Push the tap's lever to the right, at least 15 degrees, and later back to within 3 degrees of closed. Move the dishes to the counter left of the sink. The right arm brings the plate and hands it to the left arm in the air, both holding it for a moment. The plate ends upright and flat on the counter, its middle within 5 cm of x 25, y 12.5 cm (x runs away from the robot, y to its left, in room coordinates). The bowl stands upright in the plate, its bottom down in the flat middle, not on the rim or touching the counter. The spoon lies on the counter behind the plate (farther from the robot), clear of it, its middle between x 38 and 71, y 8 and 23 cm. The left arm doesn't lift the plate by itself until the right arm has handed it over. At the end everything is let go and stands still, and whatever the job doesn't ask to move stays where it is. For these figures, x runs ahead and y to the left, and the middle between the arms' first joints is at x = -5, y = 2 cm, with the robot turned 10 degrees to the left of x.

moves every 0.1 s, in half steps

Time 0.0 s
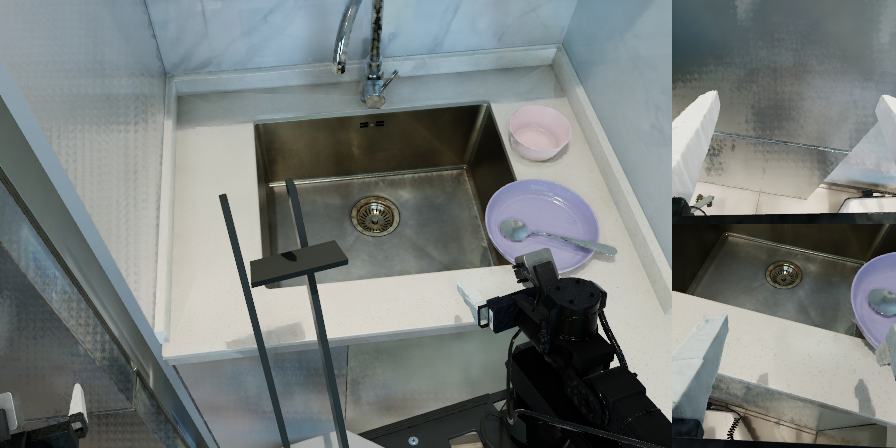C556 R560710369469542585594500534101 L402707319471537588596504529101

R514494509491514503460
R526488519481528507460
R538484533470544509460
R546490540461554511464
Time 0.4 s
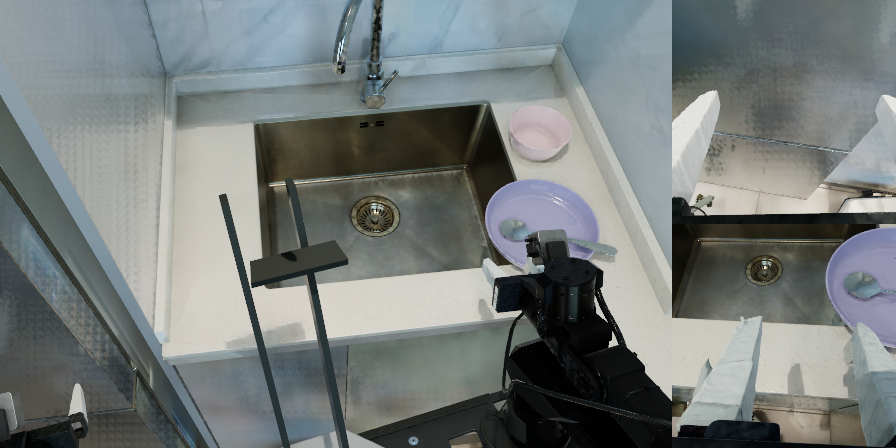C556 R566707373486551585599510510049 L402707319471537588596504529101

R544498546458558512476
R535506547459558510490
R533516548462560509500
R537522549463568505500
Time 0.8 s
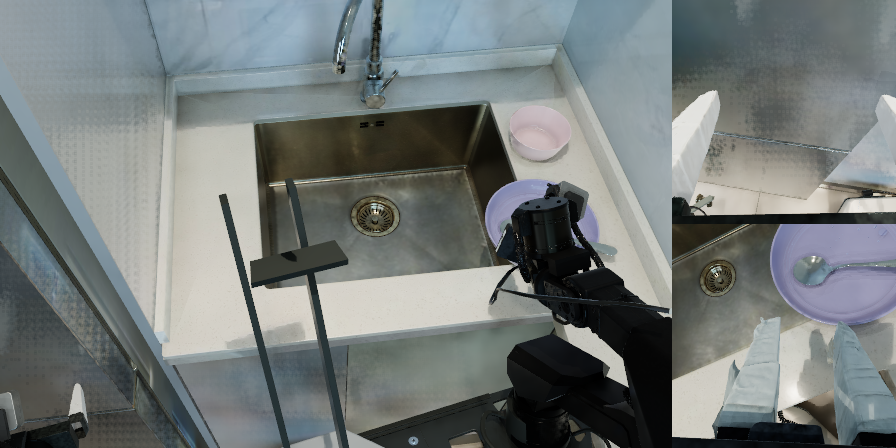C556 R575706382516568572591519462032 L402707319471537588596504529101

R529528547466568502500
R516532549466562502500
R513540550469562499500
R520540550472568495500
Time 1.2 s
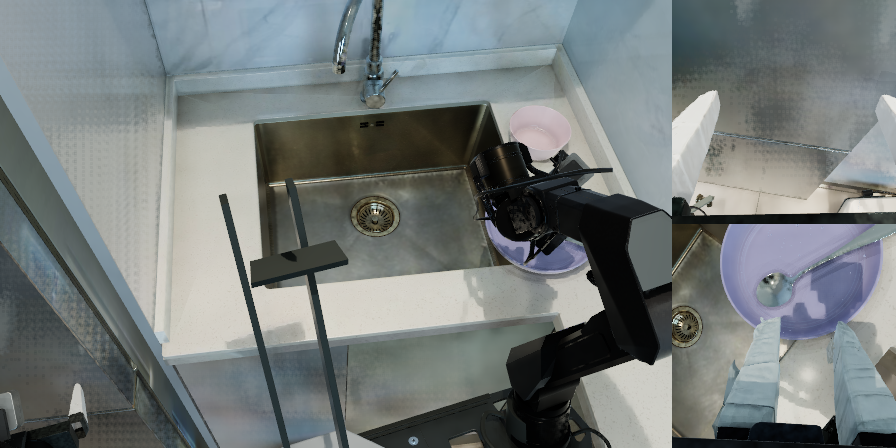C556 R579709390541578547561515422032 L402707319471537588596504529101

R516546547475568492500
R516548547478570491500
R513554546478570489500
R513556544479570487500
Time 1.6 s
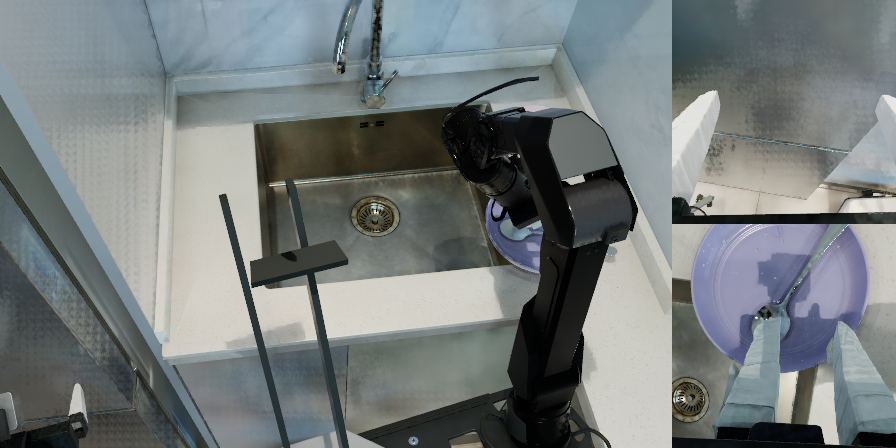C556 R582715399559579515516507401032 L402707319471537588596504529101

R513560540481568488500
R513562538483568486500
R511556531485556487500
R509552524487546489500
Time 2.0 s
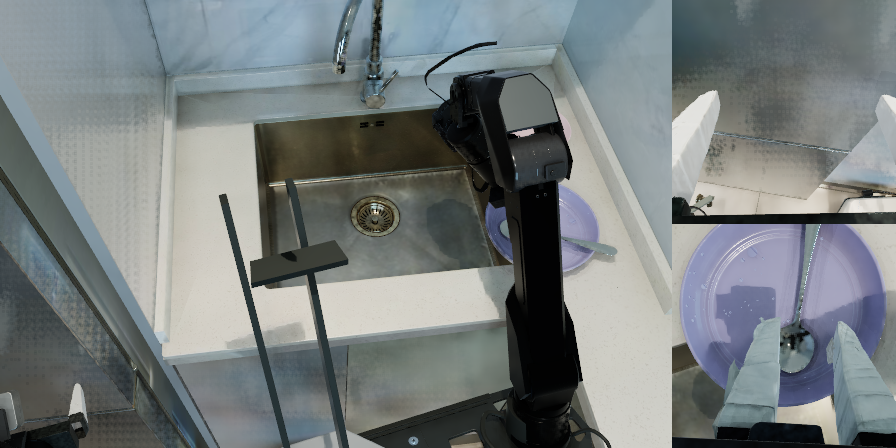C556 R584723405564575484473503404032 L402707319471537588596504529101

R507536511491526495500
R505520504494508498500
R503506499
hold
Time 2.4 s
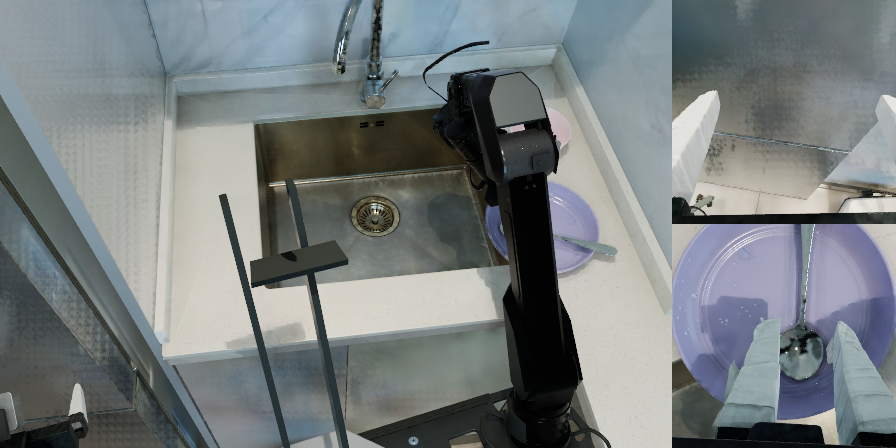C556 R585726406564573477466500406032 L402707319471537588596504529101

hold
R511516493
R521532488
R531542483
R533540481498502499500
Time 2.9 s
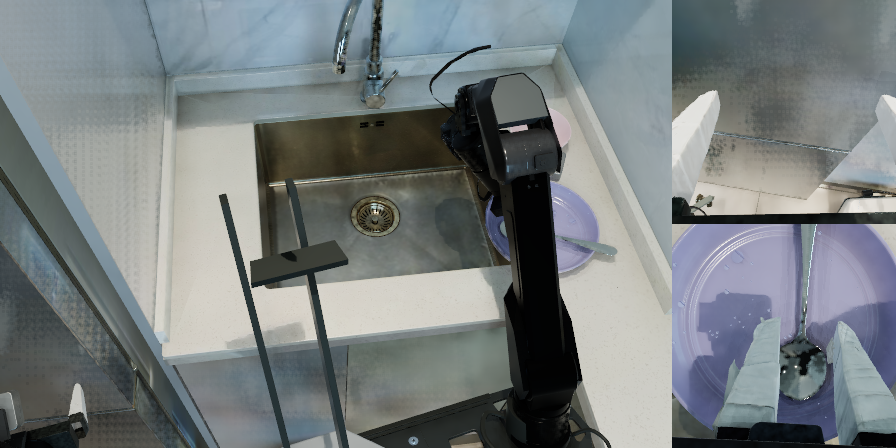C556 R588732405564573477466500406032 L402707319471537588596504529101

R530534484
R525528487
R518520491
R513514492
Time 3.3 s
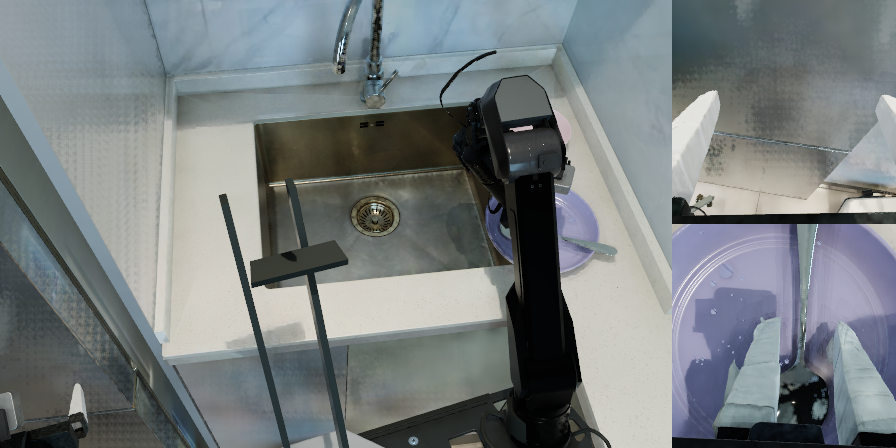C556 R593737403564573476465500406032 L402707319471537588596504529101

R508508496
R503502499
hold
hold
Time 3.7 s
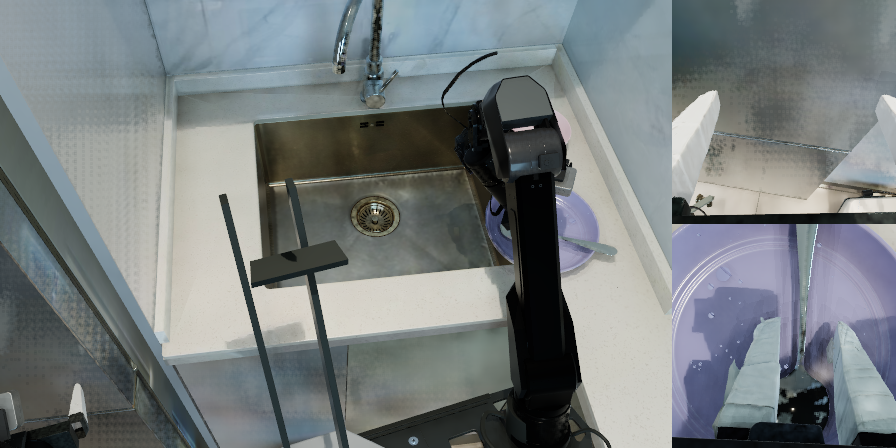C556 R593738402564573476465500406032 L402707319471537588596504529101

R500500500500500500468
R500500500500500500468
R500500500500500500482
hold
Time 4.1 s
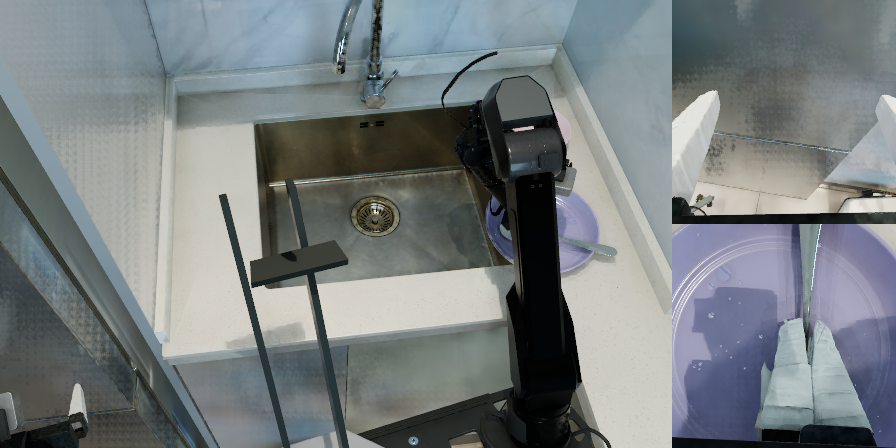C556 R593738402564573476465500406004 L402707319471537588596504529101

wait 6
R500476500
R500452500
R487432506502492501497
R474424510504486501497
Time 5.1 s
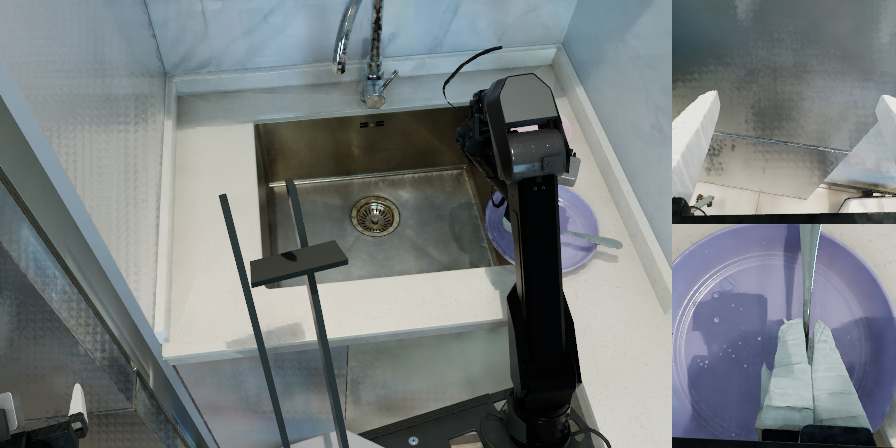C556 R592730402565572476467498406004 L402707319471537588596504529101

R437442513503466503497
R409462517501450503497
R381484517499438504497
R371496516496432505497
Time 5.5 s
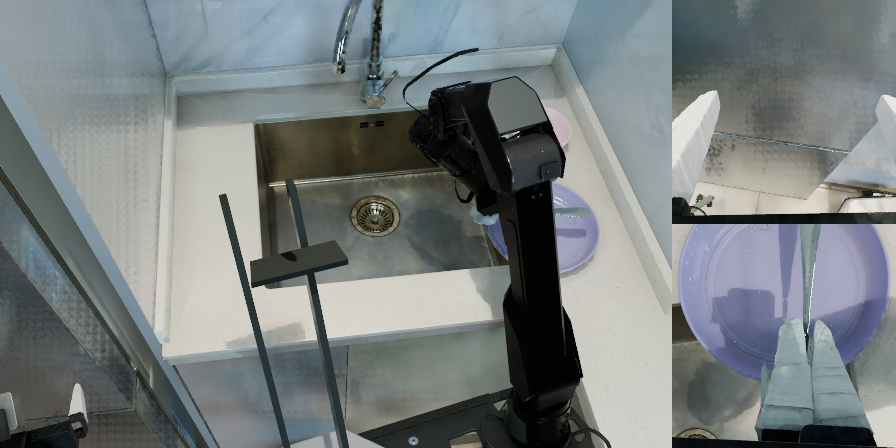C556 R575724406568573498499498400004 L402707319471537588596504529101

R365502516494430505497
R365504516496430505497
R362506517496430505497
R360508516497432503497
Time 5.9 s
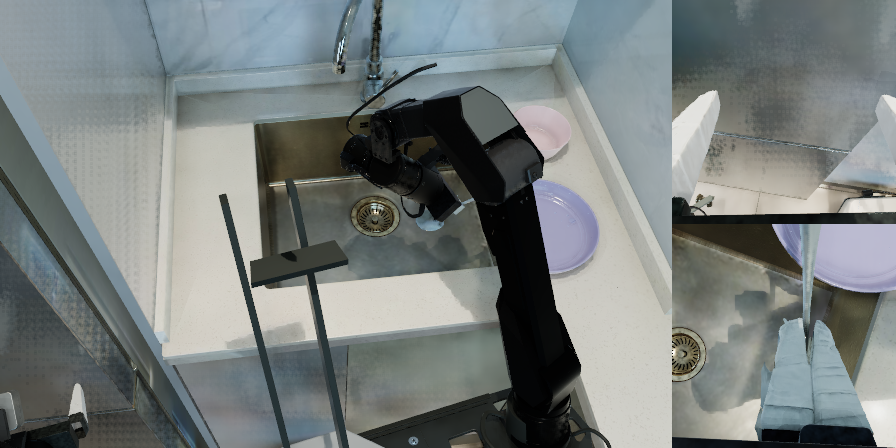C556 R550724409561575527545495411004 L402707319471537588596504529101

R360508516499432504497
R359510514496430505497
R361508514496432505497
R361506514498434506497
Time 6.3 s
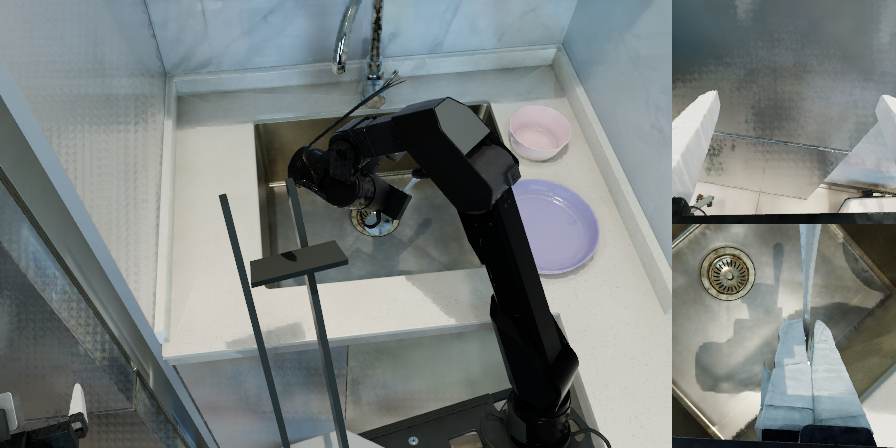C556 R524725412540577549582493443004 L402707319471537588596504529101

R361506514498434506497
R362506513498434506497
R362506513500436506497
R364506513498436506497
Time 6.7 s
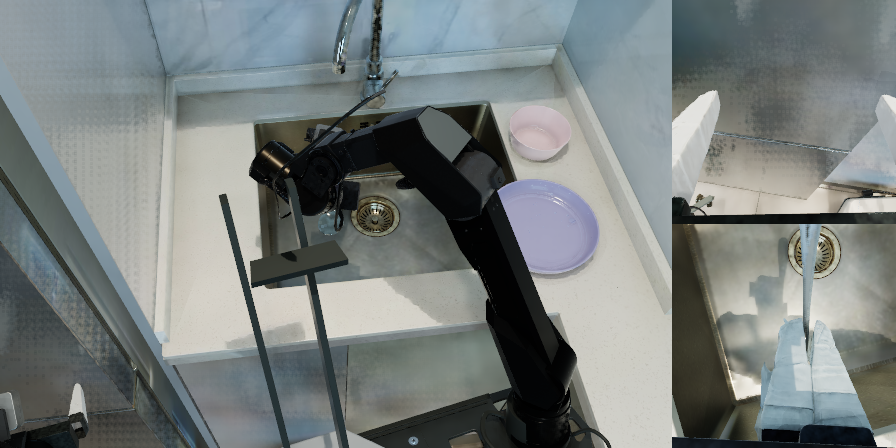C556 R498726416512579560599494488004 L402707319471537588596504529101

R364508513498436506497
R364508513498436508497
R364510511496436505497
R366510512496438505497
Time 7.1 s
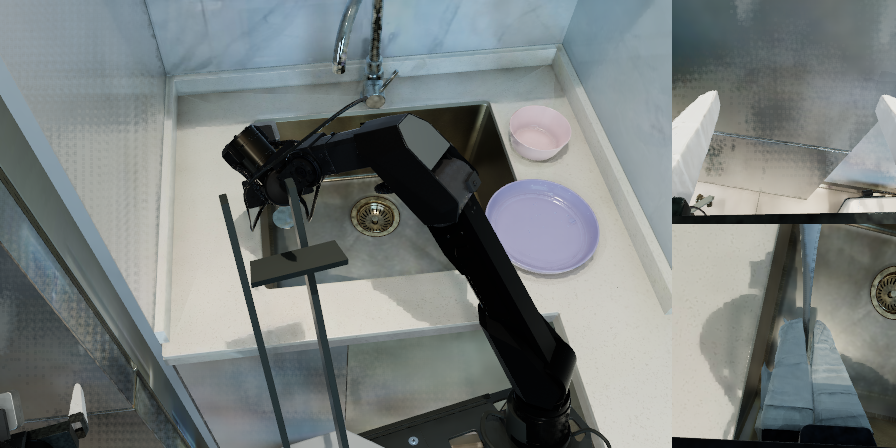C556 R472725419482581556594498534004 L402707319471537588596504529101

R377522516497448503497
R394536517497456501497
R421558517498474499497
R443572522499488497497
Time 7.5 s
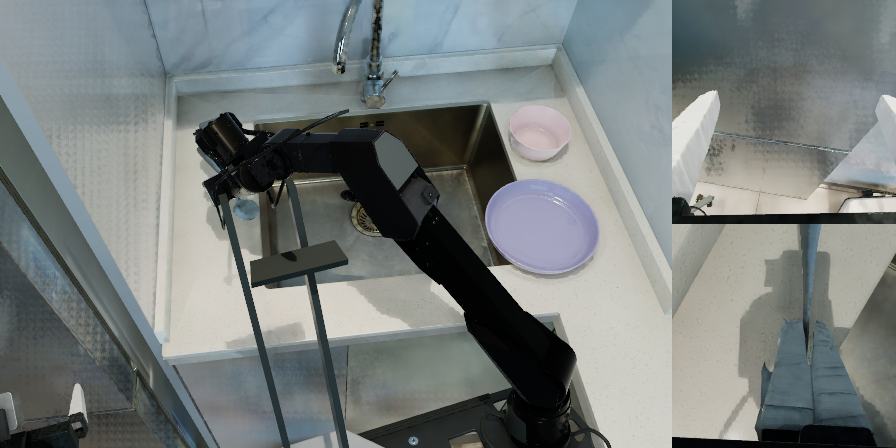C556 R453729422465580549582501557004 L402707319471537588596504529101

R465574516497494495497
R475570513
R488554505
R496540501
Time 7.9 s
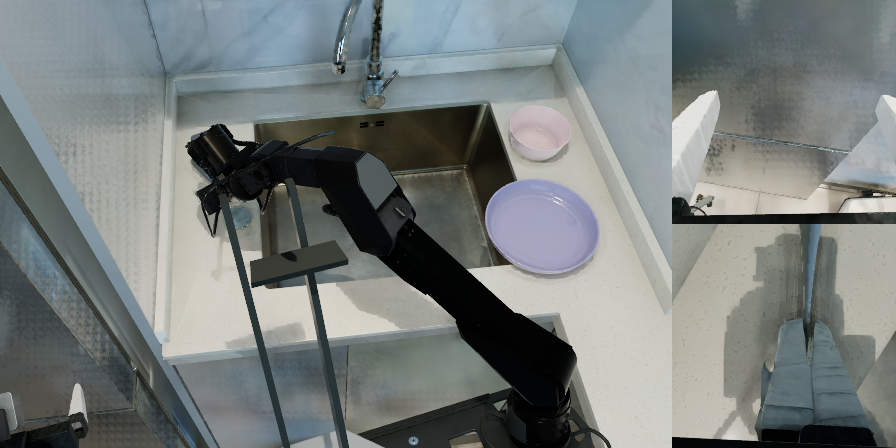C556 R449739424466581548581500558004 L402707319471537588596504529101

R498520499
R499506502
hold
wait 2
R500502500500500500523
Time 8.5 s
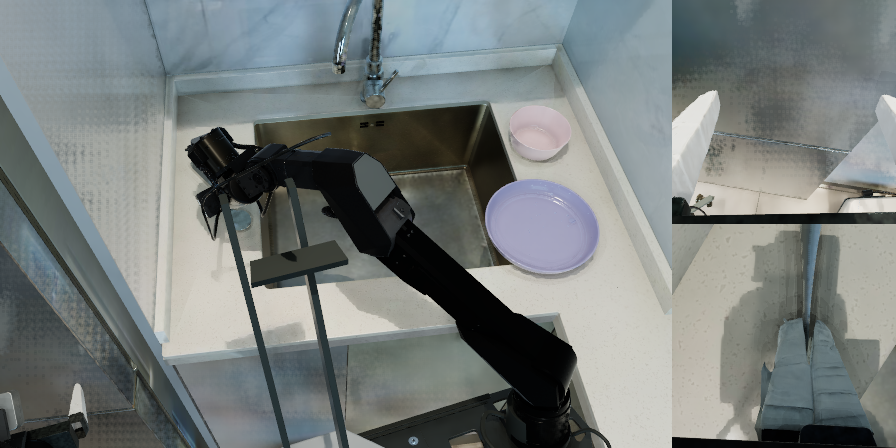C556 R448740425466581548581500558006 L402707319471537588596504529101

R500500500500500500523
R504488495500500500516
R507478490
R518452483497502501500
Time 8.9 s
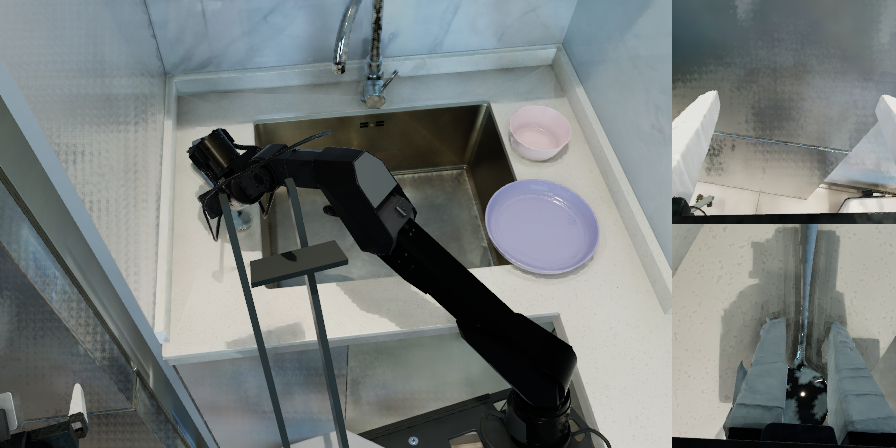C556 R450740423467582547581499559025 L402707319471537588596504529101

R523426480
R550420480492512506500
R575426482486520506500
R611442489479528508500
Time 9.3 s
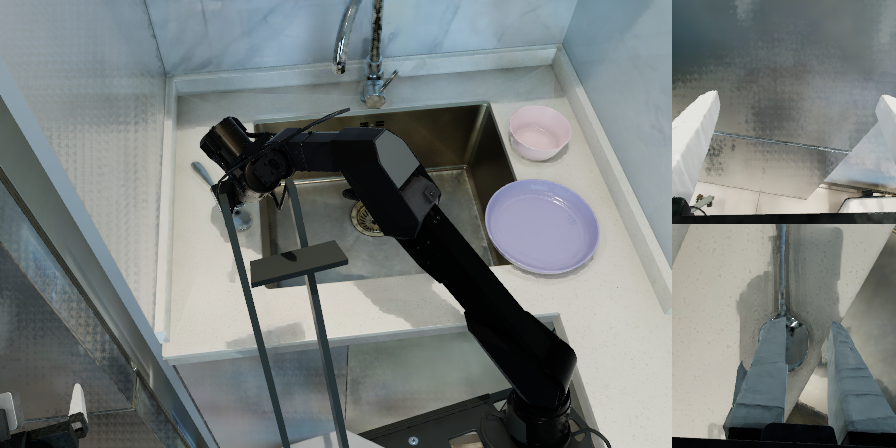C556 R460731418470585542586506551025 L402707319471537588596504529101

R631452498475534511500
R647458499476540509500
R646454496477542512500
R644458489479540512500
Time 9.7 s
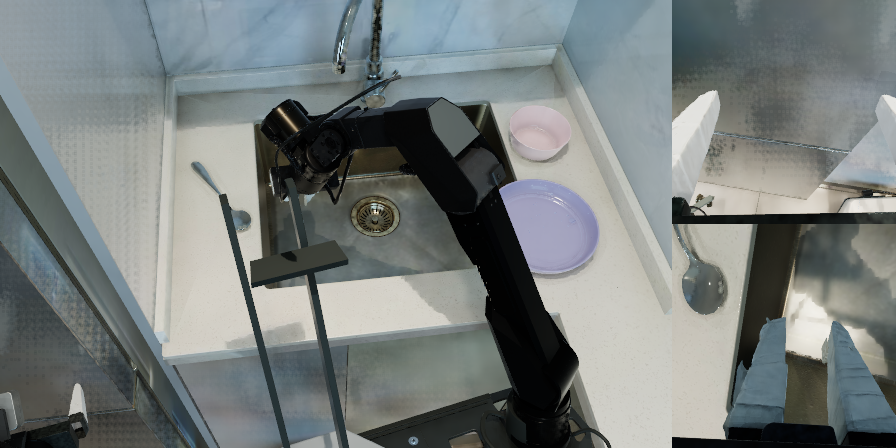C556 R486728416475591532595518525025 L402707319471537588596504529101

R645462487481542513500
R644468483481542513500
R645470481483544514500
R644472477485546514500
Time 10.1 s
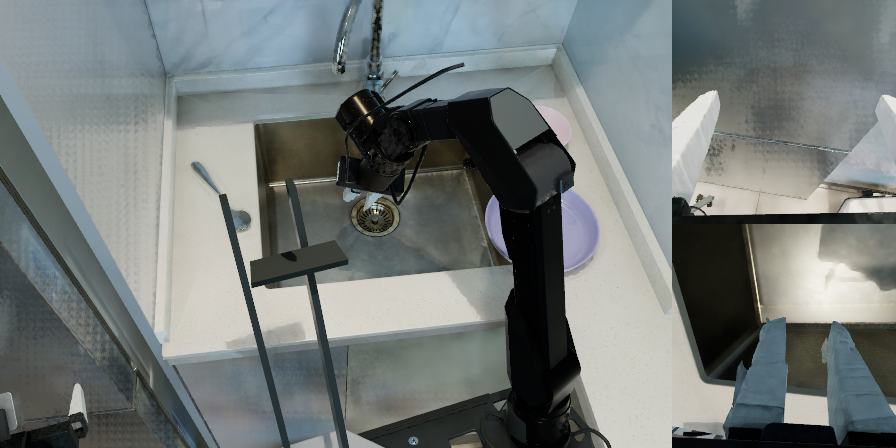C556 R513725412475594524596527493025 L402707319471537588596504529101

R643474472488546513500
R642476470490548512500
R643480466493552510500
R639482458495554509500
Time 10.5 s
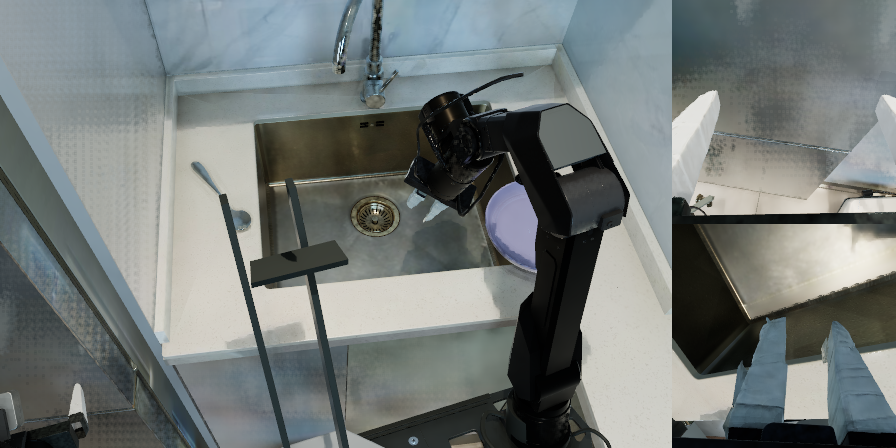C556 R539723405475594522586532461025 L402707319471537588596504529101

R639484454496556507500
R636486449496558505500
R635490444499562504500
R633498438499566502500
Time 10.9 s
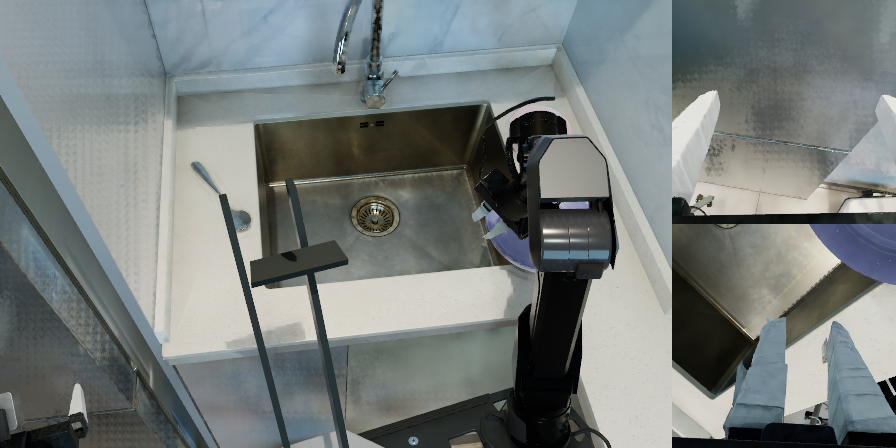C556 R564722396479594528563535431025 L402707319471537588596504529101

R630502434500570500500
R626510433501572503500
R624516434501572503500
R604520443501562504500
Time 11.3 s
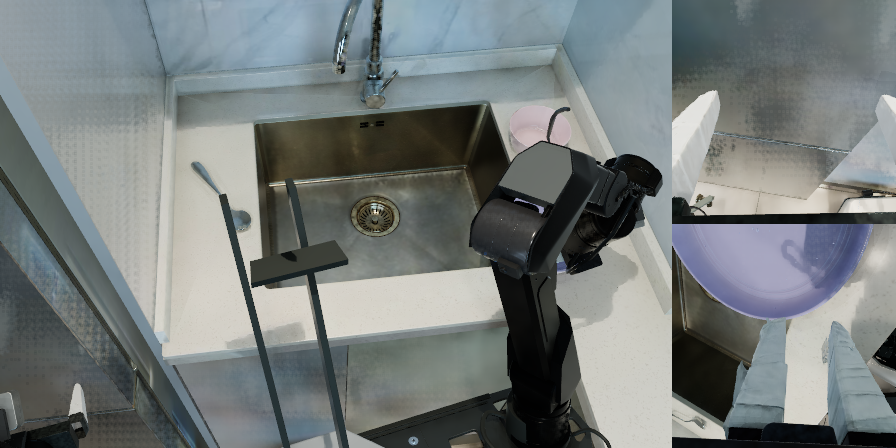C556 R587723384492593537527537411025 L402707319471537588596504529101

R585524451500550506500
R545518470498528506500
R517512486497512503500
R501506496
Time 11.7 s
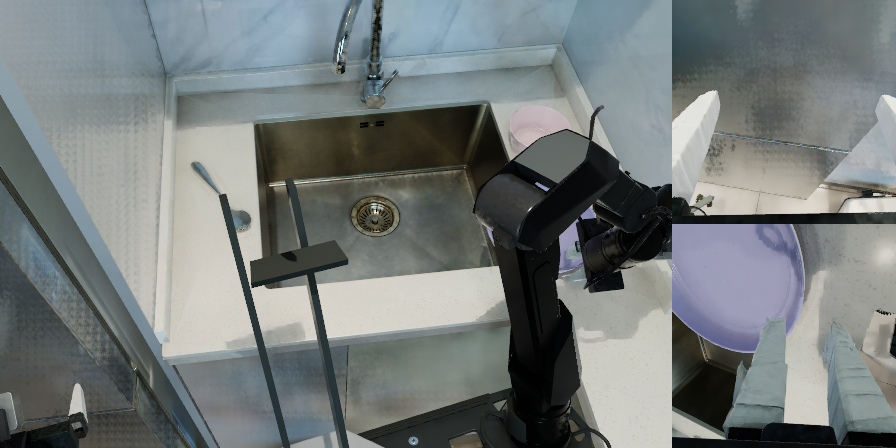C556 R595725380496593537511538408025 L402707319471537588596504529101

hold
hold
hold
hold
hold
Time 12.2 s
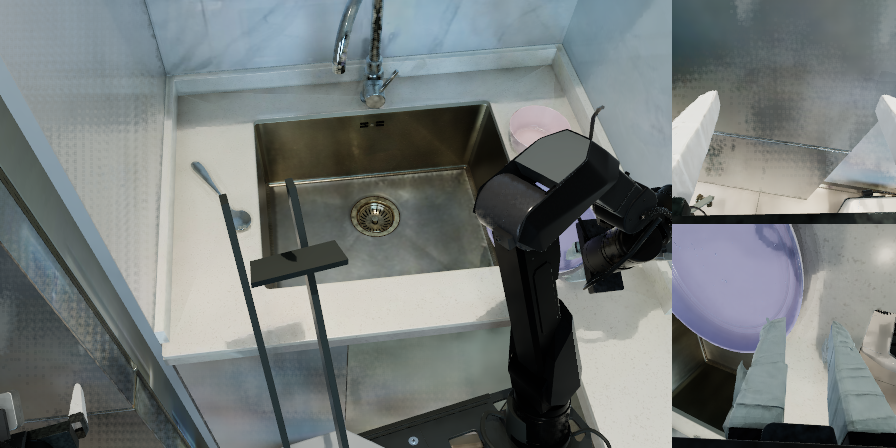C556 R595726379495593537511537408025 L402707319471537588596504529101

hold
R499518508
R500536515
R495550517
R494554519
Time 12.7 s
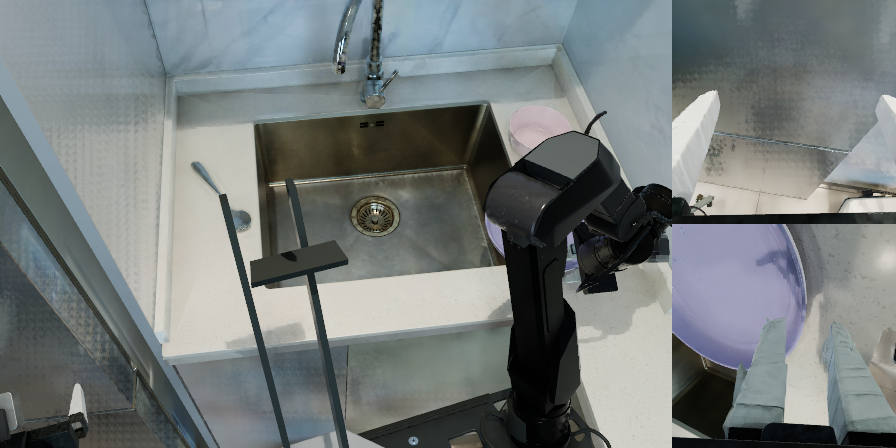C556 R596732382497592538511538408025 L402707319471537588596504529101

R493548515
R492542512
R494530506
R496520505
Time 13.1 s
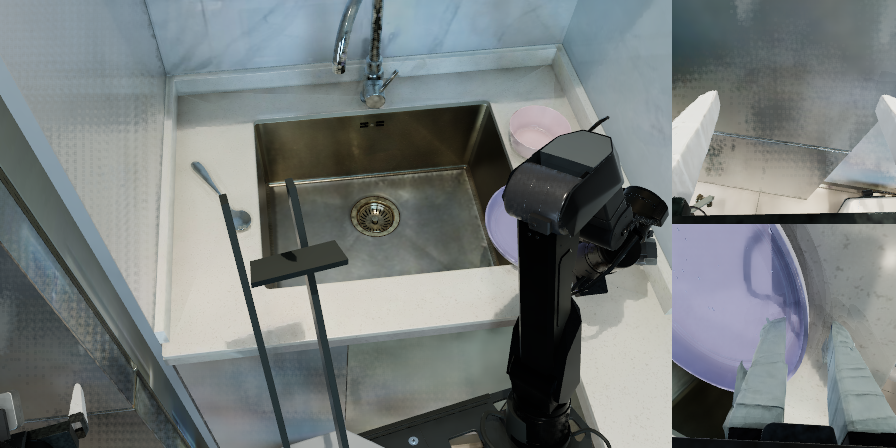C556 R595738385496593538511538408025 L402707319471537588596504529101

R497510501
R498506499
R498502499
hold
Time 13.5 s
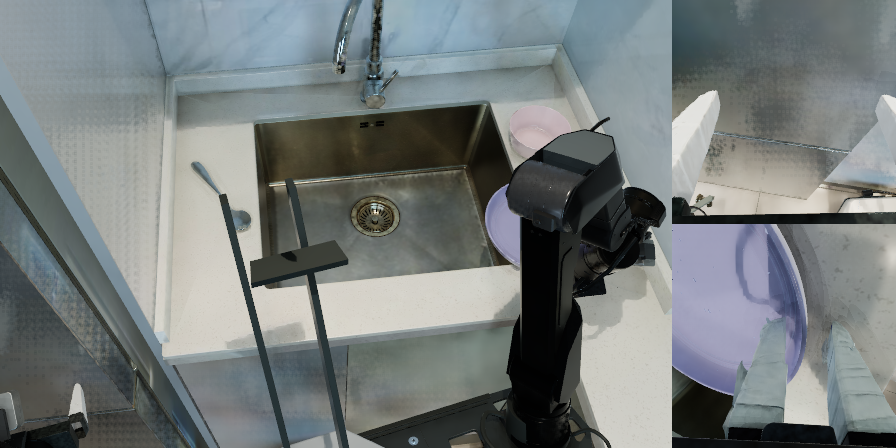C556 R595739385495593537511537408025 L402707319471537588596504529101

hold
hold
R500500500500500500475
R500500500500500500475
R500500500500500500488
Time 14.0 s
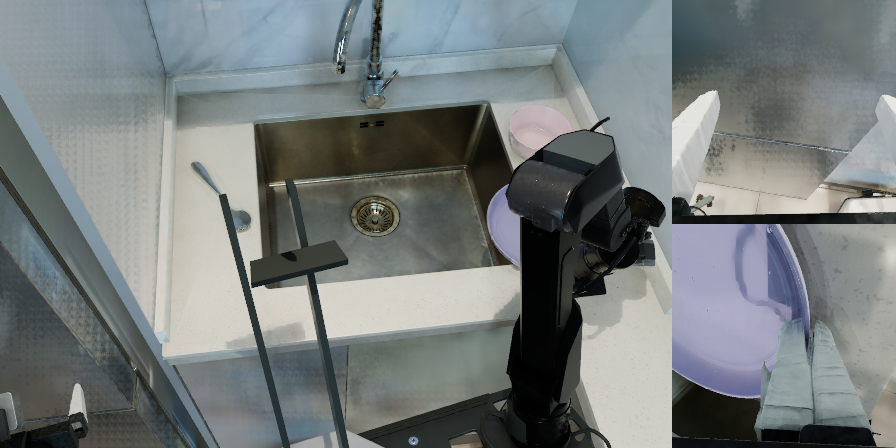C556 R595740385496593537511537408004 L402707319471537588596504529101

hold
hold
hold
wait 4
R500482500 L516500501497516497460
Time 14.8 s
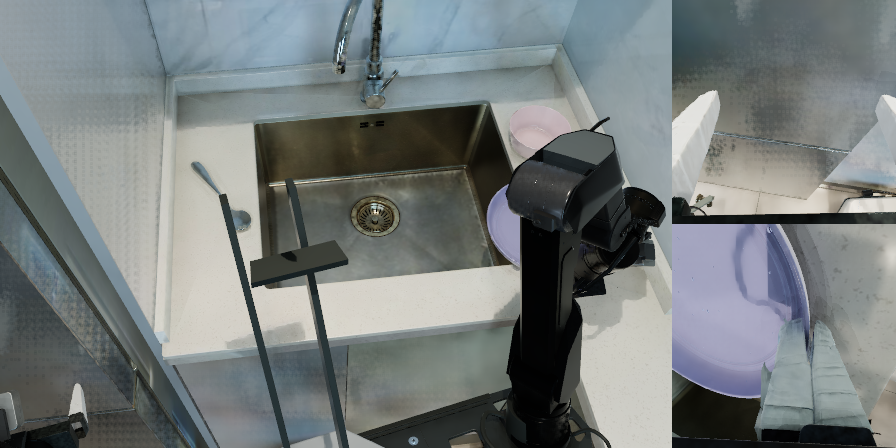C556 R595740385495593536511537408004 L403707319472538588596504528094

R500466500 L533502502495532494460
R503444505 L552494502493554496460
R505428512506498495497 L561490500490566497460
R487436515506488494497 L565490502486572498472
